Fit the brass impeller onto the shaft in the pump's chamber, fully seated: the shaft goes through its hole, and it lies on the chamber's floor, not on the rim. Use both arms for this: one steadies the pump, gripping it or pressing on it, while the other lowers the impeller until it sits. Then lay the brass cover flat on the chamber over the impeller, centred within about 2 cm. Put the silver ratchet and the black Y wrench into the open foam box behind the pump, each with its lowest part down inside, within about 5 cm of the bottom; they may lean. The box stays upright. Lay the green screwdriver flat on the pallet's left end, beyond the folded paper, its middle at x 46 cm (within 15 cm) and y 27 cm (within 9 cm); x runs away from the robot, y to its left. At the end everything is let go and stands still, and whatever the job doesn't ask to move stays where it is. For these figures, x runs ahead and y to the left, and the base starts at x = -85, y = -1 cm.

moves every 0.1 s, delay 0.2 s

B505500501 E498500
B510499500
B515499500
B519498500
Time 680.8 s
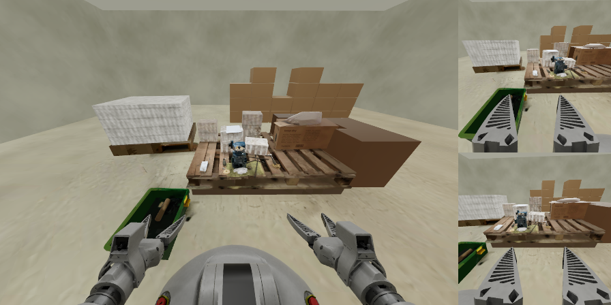C530 R573614326499537593600501501119e555562167 L443616324498539592600502501119e444559163 E500530

B521498500
B522497500
B522497500
B522496500
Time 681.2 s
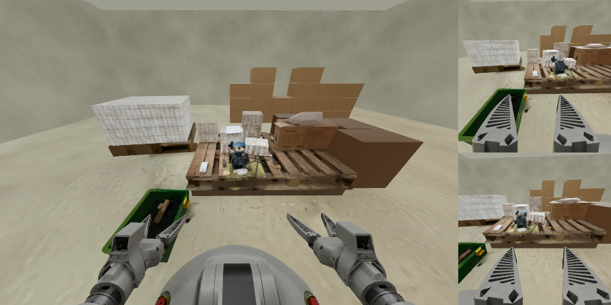C530 R572613329499537593600501501119e553561168 L442615327498539592600502501119e443558165 E500530

B522496500
B522496500
B522496500
B522496500
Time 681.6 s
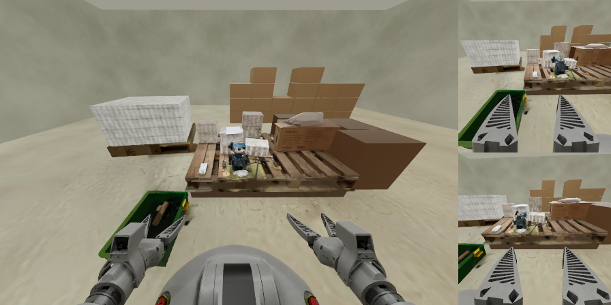C530 R572614327501537593600501499119e550562167 L442616327500539592600502499119e439559166 E500530

B522496500
B522496500
B522496500
B522496500
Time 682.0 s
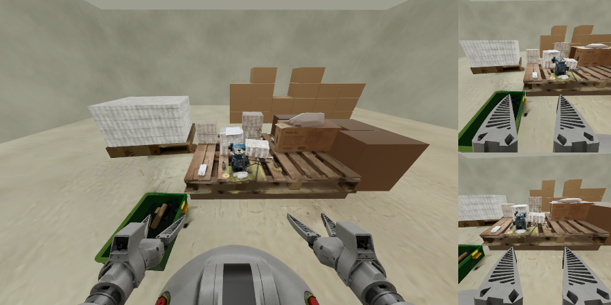C530 R575613329500537593600501500119e555561168 L445615328499539592600502500119e444558166 E500530

B522496500
B522496500
B522497500
B522497500
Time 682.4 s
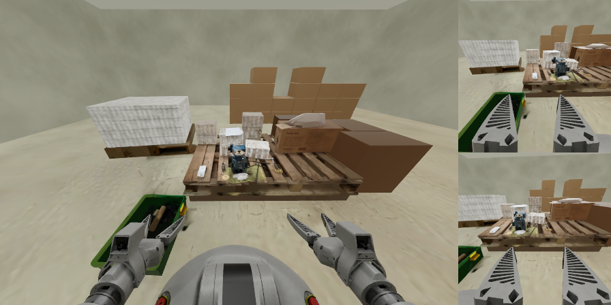C530 R569615329499537593600501501119e550563169 L439617327498539592600502501119e440560165 E500530

B522497500
B522496500
B522496500
B522496500
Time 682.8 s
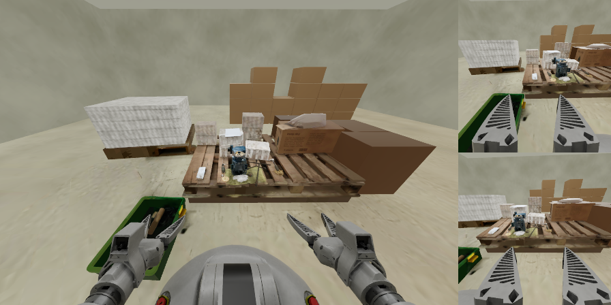C531 R573614331500537593600501500119e553562171 L443615330499539592600502500119e442559168 E500530

B522496500
B522496500
B522496500
B522496500
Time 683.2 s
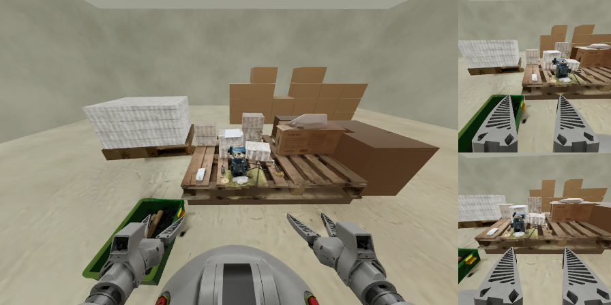C530 R572614327501537593600501499119e550562167 L442615328500539592600502499119e439559166 E500530

B522496500
B522496500
B522496500
B522496500
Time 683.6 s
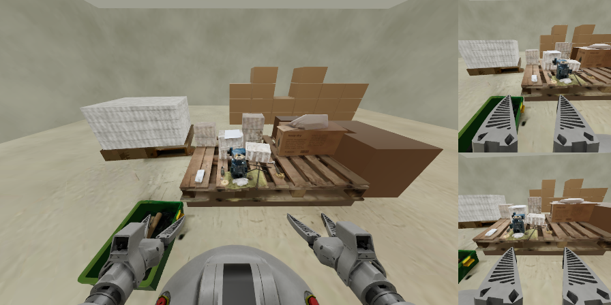C530 R568613331501537593600501499119e547561171 L438614331500539592600502499119e436558169 E500530

B522496500
B522496500
B522496500
B522496500
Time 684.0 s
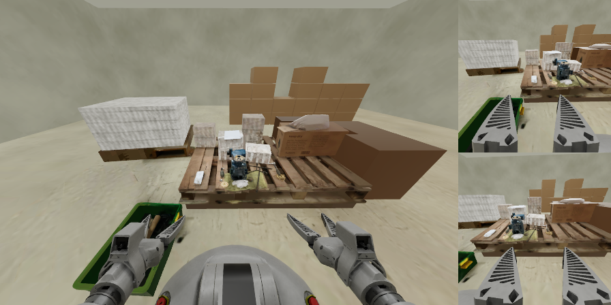C529 R573611327500537593600501500119e552559167 L443612326499539592600502500119e442556165 E500530

B522496500
B522497500
B522497500
B522497500
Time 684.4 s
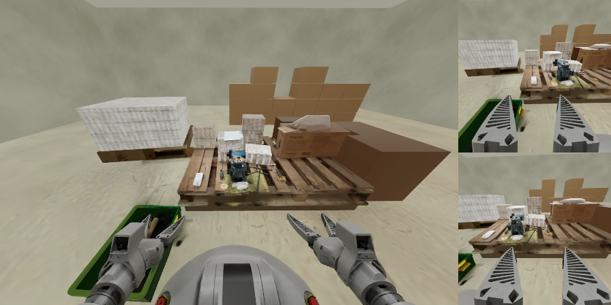C530 R570614328500537593600501500119e549561168 L440615328499539592600502500119e439559166 E500530

B522496500
B522496500
B522496500
B522496500
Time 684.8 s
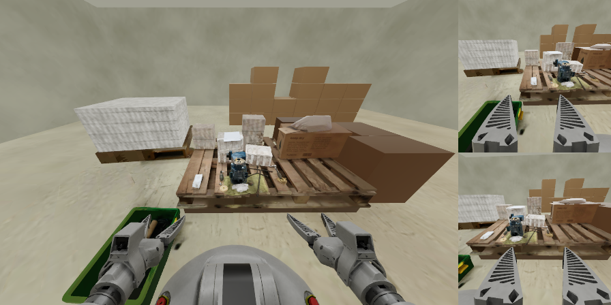C529 R575613330499537593600501500119e555561170 L445614328499539592600502501119e445558167 E500530

B522496500
B522496500
B522496500
B522496500
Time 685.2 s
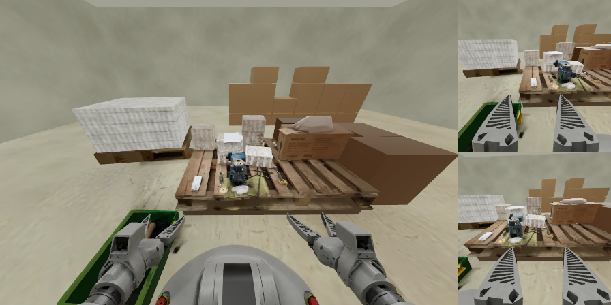C530 R574612326500537593600501500119e554560166 L444614325499539592600502500119e444557163 E500530

B522496500
B522496500
B522496500
B522496500
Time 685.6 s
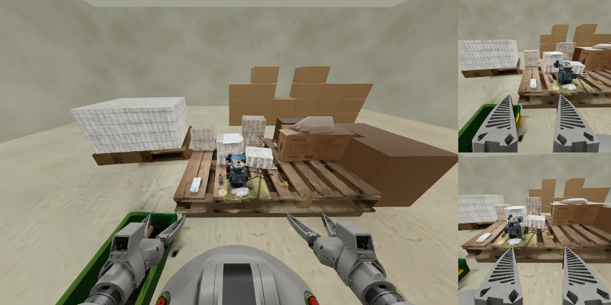C530 R572614328500537593600501500119e552562168 L443615328500539592600502500119e441559166 E500530

B522496500
B522496500
B522496500
B522496500
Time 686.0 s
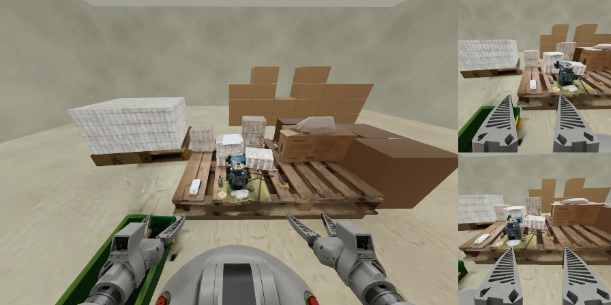C530 R573614327500537593600501500119e552562167 L443615327500539592600502500119e442559165 E500530

B522496500
B522497500
B522497500
B523497500
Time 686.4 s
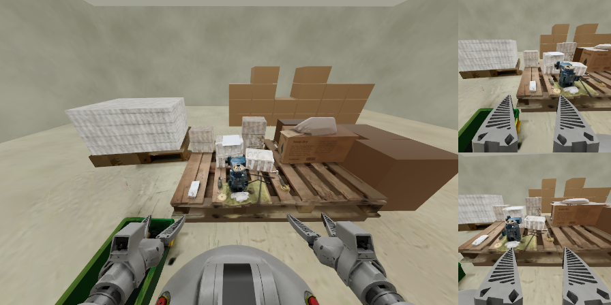C530 R571612328500537593600501500119e551560168 L442613328499539592600502500119e440557166 E500530

B523496500
B523496500
B522496500
B522496500
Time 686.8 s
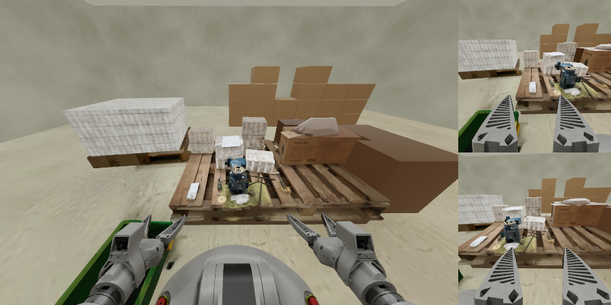C530 R571613331500537593600501500119e550561171 L441615331500539592600502500119e440558169 E500530

B522496500
B522496500
B522496500
B522496500
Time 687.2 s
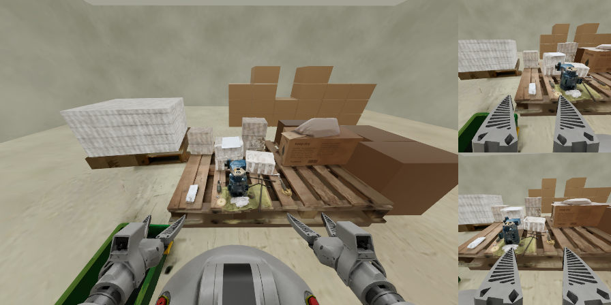C530 R567613326500537593600501500119e546561166 L437615325499539592600502500119e436559164 E500530

B522496500
B522496500
B522496500
B522496500
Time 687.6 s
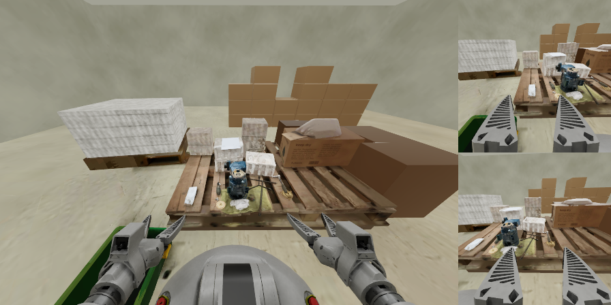C530 R569612328500537593600501500119e549560168 L440614327499539592600502500119e438557166 E500530

B522496500
B522496500
B522496500
B522496500
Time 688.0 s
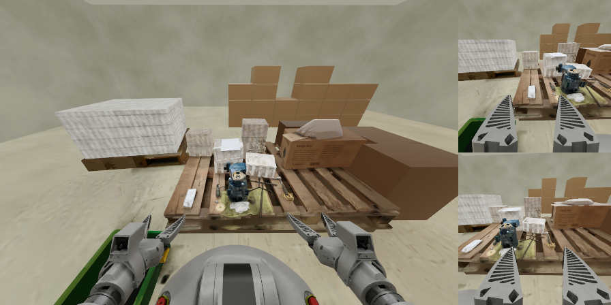C530 R572613330500537593600501500119e551561170 L442614330500539592600502500119e441558168 E500530

B522497500
B522497500
B522497500
B522496500
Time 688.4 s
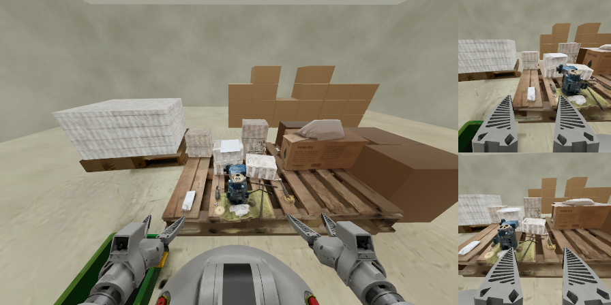C530 R570612328500537593600501500119e549560168 L440614328500539592600502500119e439557166 E500530

B522496500
B522496500
B522496500
B522496500
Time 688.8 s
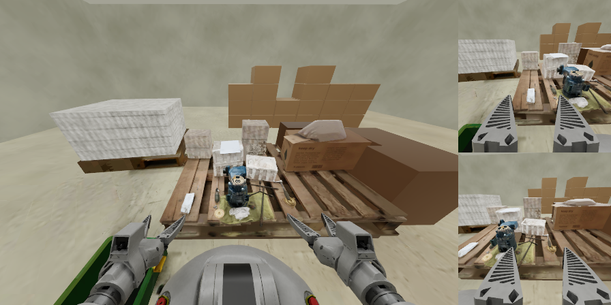C530 R571613329500537593600501500119e551561169 L441614328499539592600502500119e440558166 E500530

B522496500
B522496500
B522496500
B522496500
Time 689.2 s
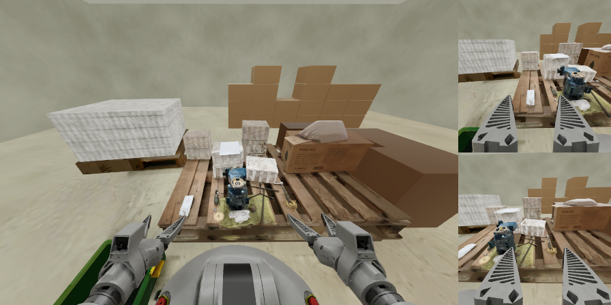C530 R572616328501537593600501499119e550564168 L442617329500539592600502499119e440561167 E500530

B522496500
B522496500
B522496500
B522496500
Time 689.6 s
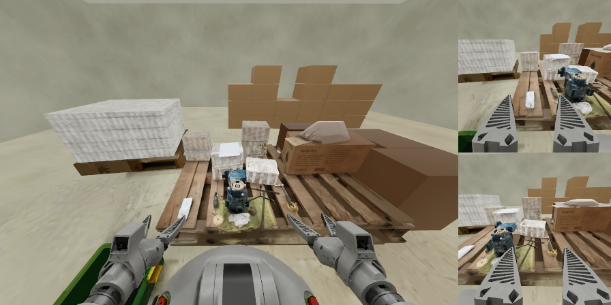C530 R572612326500537593600501500119e552560166 L442614325499539592600502500119e441557164 E500530

B522496500
B522496500
B522496500
B522497500
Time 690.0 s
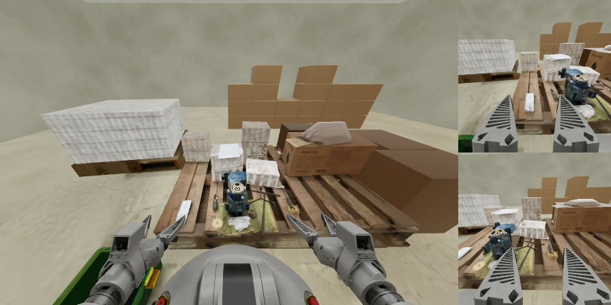C530 R573612327500537593600501499119e551560167 L443613327500539592600502500119e441557165 E500530

B517497500
B512498500
B508498500
hold
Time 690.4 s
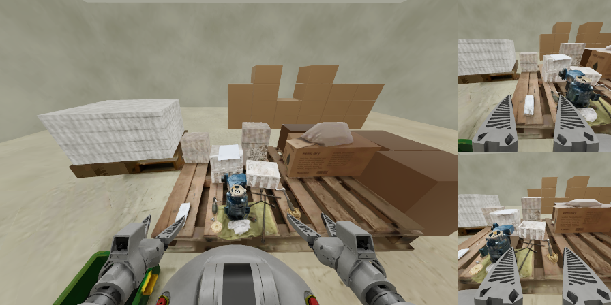C530 R572612328501537593600501499119e551560168 L443614329500539592600502499119e440557166 E500530

hold
hold
hold
hold
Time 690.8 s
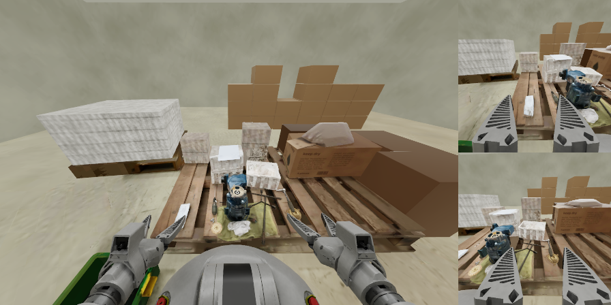C529 R573610330499538593600500501117e554561172 L443611328499539592600501501116e443558168 E500530

R505510511498500500491 L508509509498500499489
R509519521496501500491 L516518518496499498489
R509520526496501501495 L517519522495499498500
R511519528496501501490 L516518523495499498489
R511520529495501500490 L517518525496499498489
R510519528496500500495 L516517524496499498495
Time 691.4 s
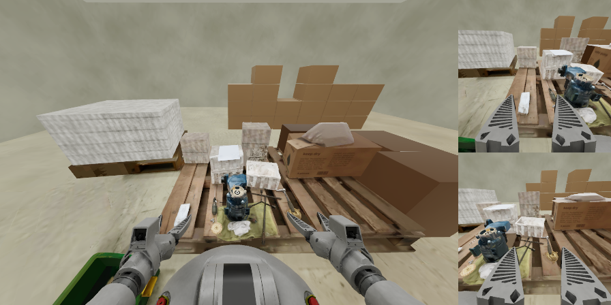C529 R577618338500543590600501499104e556573179 L450619334499546589600498502102e443569174 E500530

R511518528496500500490 L516519524496499498489
R510520528496501501490 L517519525496499497489
R509518528496501501495 L516518523496499497495
R511519528496501500490 L515518524496498498489
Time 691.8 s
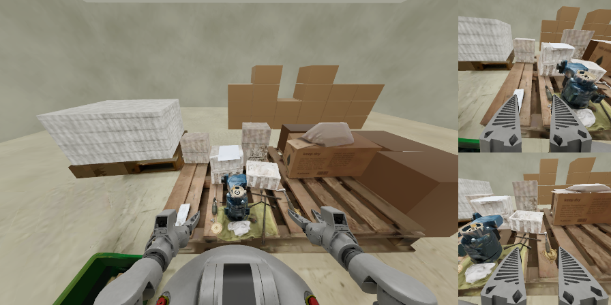C529 R581627348501550587600501499089e560588194 L458627343500552586600494503084e445584187 E500530

R512520529496501500490 L516520524495498498489
R512519527496501500495 L516519523495499498495
R512519528496501500490 L515518524496499498489
R512520529495501500490 L516520525495498497488
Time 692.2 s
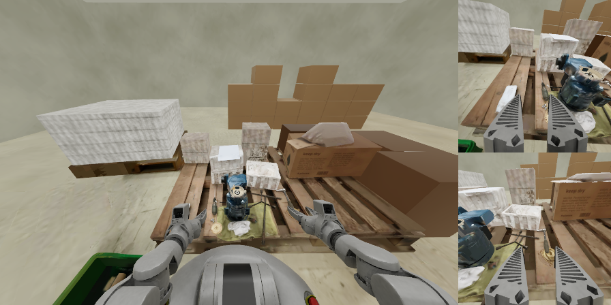C529 R585637359502556583600501497076e564599211 L465637353501558581599490506069e451596203 E500530

R512519527495500500495 L516520523495498497495
R511518528496500501491 L515520524496499497500e506513535
R511519528496501501490 L513522523495499498500e502511534
R510517525496501500495 L512520521495499498500
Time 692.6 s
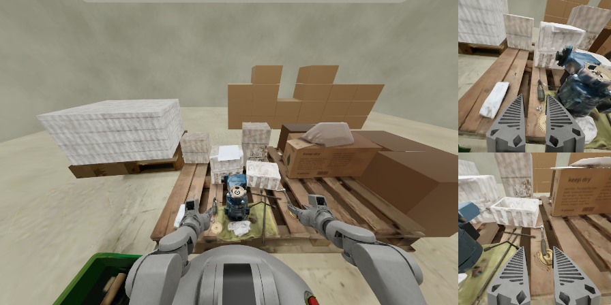C529 R590646369503562578600501496061e567604225 L472646361502564577599486508059e456601216 E500530

R505510517 L509511515
R505508514498500500490 L507509512498500498492
R505510513498500500490 L506511511498499498492
R504509513498500500495 L507511510e495503515
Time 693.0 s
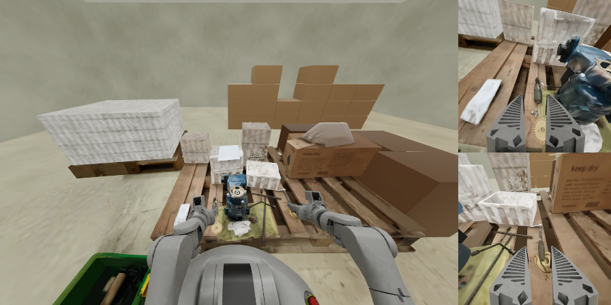C529 R593651376503565576600501495050e569605235 L475652367503567574598485510054e457604225 E500530

R503507511498500500500 L506508509498500499500e492503514
R503505509 L502507508
R502505507e508500509 L503505507499500499500
R501504506499500500500e508500507 L503504505
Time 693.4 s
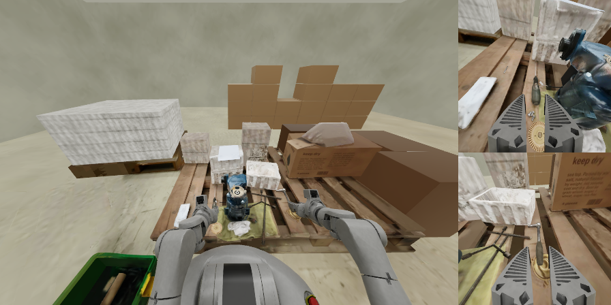C529 R594654379503567575600501495047e571606239 L477655370503569573598484511051e456605228 E500530

R501503506 L503503505
R500503505 L503503504499500499500e491502508
R499503505499500500500 L503503504e489502509
R499502506 L499503505
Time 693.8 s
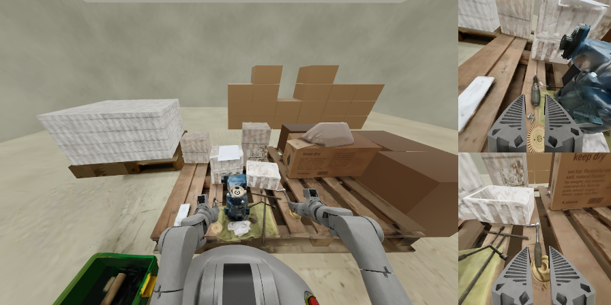C529 R595656381504567574600501494047e572606241 L478657371505569572598482511051e456605231 E500530

R500501504 L500502503
L501500502
hold
hold
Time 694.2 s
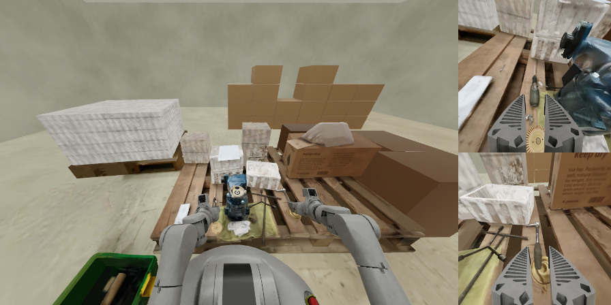C529 R596656382504568573600501494047e573606243 L478658372504570572598483511051e454605233 E500530

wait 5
R500512508 L500511510
R500523516499499501500 L501522520499499500500
R502524516 L501523523
R503521513 L501519523
R503512507501500499490 L499510514501500500490e491501513
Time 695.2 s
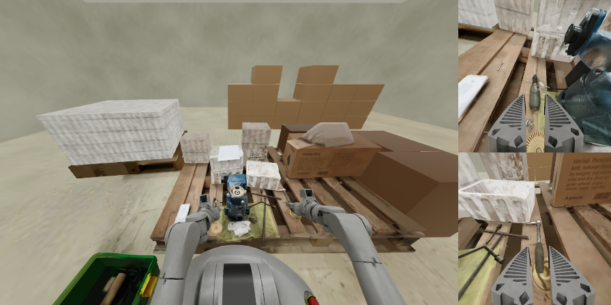C529 R595665387502569573600502495048e573606246 L479666379504570571598483512051e453606238 E500530

R502503503500500499490 L498502506501500500490e492500505
R501499501500500499481 L498500501500500501481
R502499500500500499481 L499500500500500500481
R503499500500500499481 L500501500500500500481
